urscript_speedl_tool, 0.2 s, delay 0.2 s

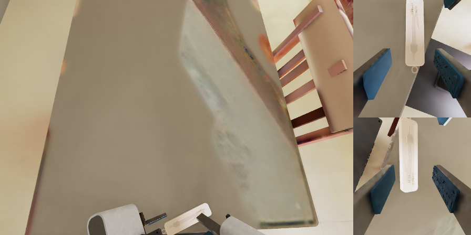R 88 511 -92, -49 82 31, -34 -50 79, 46. L -11 519 -97, 52 84 13, 40 -11 -91, 52. Camera 580, 3 93 36, 100 -3 0

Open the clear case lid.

speedl(in_tool([-0.009, -0.005, 0.044, 0.00, 0.04, -0.03]), a=5) # right
rq_move(130) # right
speedl(in_tool([0.021, 0.015, 0.097, 0.26, 0.00, 0.17]), a=5) # left
rq_move(133) # left
